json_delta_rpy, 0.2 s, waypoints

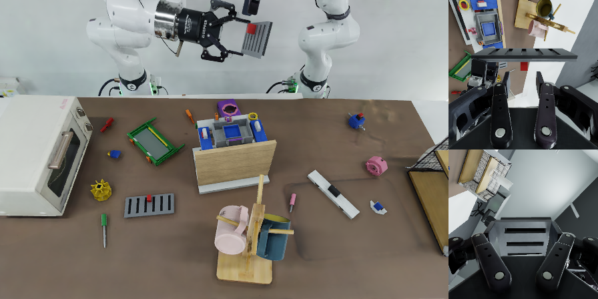R 401 36 478, 19 98 -11, -54 20 82, 72. L 425 38 565, 54 -20 -82, 84 16 52, 40. Camera 1031 -35 884, -58 3 -81, 1 100 2

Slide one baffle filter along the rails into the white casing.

{"right": {"position": {"x": -0.2, "y": 0.6, "z": 1.5}, "rotation": {"roll": 0.1, "pitch": 0.0, "yaw": 0.2}, "grip": 0.36}, "left": {"position": {"x": 0.2, "y": 0.4, "z": -0.1}}}
